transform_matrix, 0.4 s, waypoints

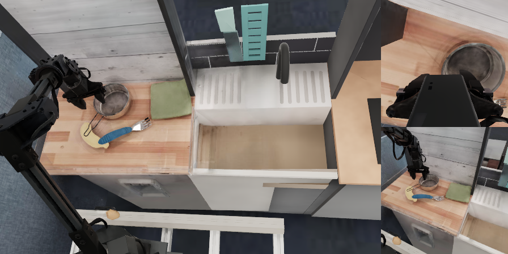R 352 172 149, 0 0 -100, 36 -93 0, 41. Camera 13 -250 802, 39 22 -90, 13 -98 -18
matrix: 0.934 0.357 0.002 0.352 0.357 -0.934 0.001 0.172 0.002 0.000 -1.000 0.149; gripper: 0.041

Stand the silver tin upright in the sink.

matrix: 0.933 0.359 -0.016 0.348 0.359 -0.933 -0.014 0.169 -0.020 0.007 -1.000 0.129; gripper: 0.000
